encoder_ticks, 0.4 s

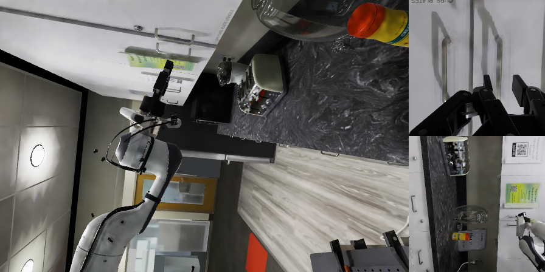R joints -68 -17 54 -112 -64 158 82, 683 -128 593, 75 -61 -27, 63 78 -1, 31. Camera 133 -606 569, 53 83 -15, 1 -19 -98
1279,1850,2664,777,1318,3851,2979,31

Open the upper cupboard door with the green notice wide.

1232,1918,2725,824,1254,3822,3005,31
